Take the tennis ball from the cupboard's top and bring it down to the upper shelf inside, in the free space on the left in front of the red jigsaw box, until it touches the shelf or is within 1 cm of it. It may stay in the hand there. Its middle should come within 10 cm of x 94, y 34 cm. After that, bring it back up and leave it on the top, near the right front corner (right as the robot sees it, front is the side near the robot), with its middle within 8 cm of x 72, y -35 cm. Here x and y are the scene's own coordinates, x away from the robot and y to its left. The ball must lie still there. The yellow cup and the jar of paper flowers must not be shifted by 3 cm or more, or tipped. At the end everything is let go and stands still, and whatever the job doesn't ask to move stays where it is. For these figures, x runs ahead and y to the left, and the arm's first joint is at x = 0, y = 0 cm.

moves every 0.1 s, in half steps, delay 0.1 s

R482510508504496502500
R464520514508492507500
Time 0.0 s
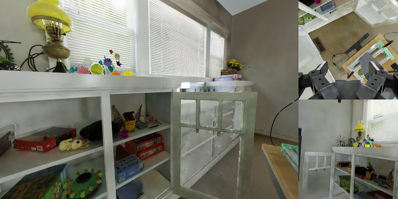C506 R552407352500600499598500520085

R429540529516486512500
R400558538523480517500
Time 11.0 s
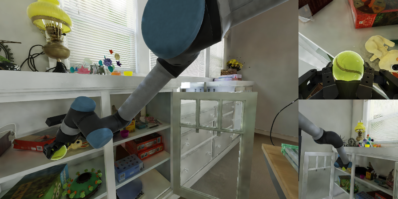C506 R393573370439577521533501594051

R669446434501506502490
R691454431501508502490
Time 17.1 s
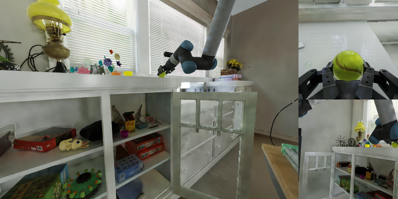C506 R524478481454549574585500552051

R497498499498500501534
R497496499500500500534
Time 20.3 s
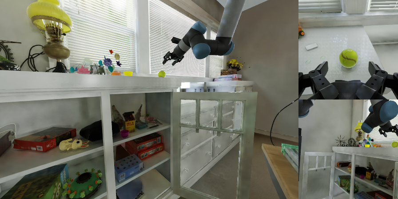C506 R534462464454550574585500552085

hold
hold
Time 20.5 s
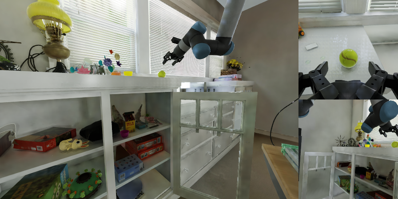C506 R534462464454550574585500552085

done
